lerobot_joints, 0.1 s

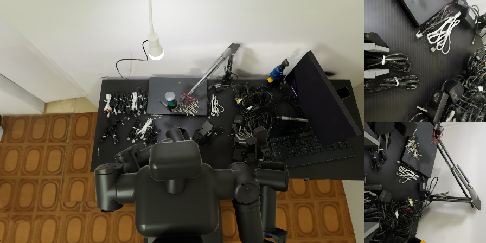R joints 54 -8 -42 -158 -23 48 31, 256 -335 257, 79 20 -58, 26 -97 1, 107. L joints -23 9 -69 -92 45 46 33, 312 -171 27, 44 -46 -77, -72 -69 1, 30. Camera -32 -32 1389, 29 0 -96, -4 -100 -1
{"right_j1.pos": 53.8, "right_j2.pos": -8.4, "right_j3.pos": -41.9, "right_j4.pos": -158.5, "right_j5.pos": -22.5, "right_j6.pos": 48.0, "right_j7.pos": 30.7, "right_grip.pos": 100, "left_j1.pos": -23.2, "left_j2.pos": 8.8, "left_j3.pos": -69.2, "left_j4.pos": -92.0, "left_j5.pos": 45.2, "left_j6.pos": 46.4, "left_j7.pos": 33.2, "left_grip.pos": 28}

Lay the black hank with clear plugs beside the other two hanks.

{"right_j1.pos": 53.8, "right_j2.pos": -8.4, "right_j3.pos": -41.9, "right_j4.pos": -158.5, "right_j5.pos": -22.5, "right_j6.pos": 48.0, "right_j7.pos": 30.7, "right_grip.pos": 100, "left_j1.pos": -23.3, "left_j2.pos": 9.1, "left_j3.pos": -68.8, "left_j4.pos": -93.7, "left_j5.pos": 46.4, "left_j6.pos": 47.9, "left_j7.pos": 34.6, "left_grip.pos": 28}
